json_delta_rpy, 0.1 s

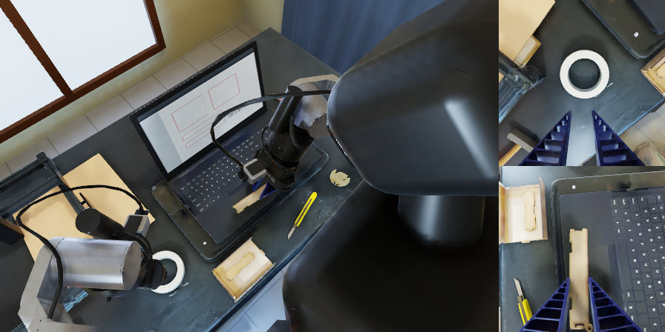R 297 -72 84, 8 49 -87, 99 -16 0, 27. L 329 255 113, 11 -13 -99, -78 -63 0, 29. Camera 71 207 845, 34 -37 -87, -73 -68 0

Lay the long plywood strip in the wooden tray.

{"right": {"position": {"x": -14.7, "y": 20.3, "z": -0.2}, "rotation": {"roll": 0.0, "pitch": -0.1, "yaw": 0.5}, "grip": 0.00}, "left": {"grip": 0.29}}
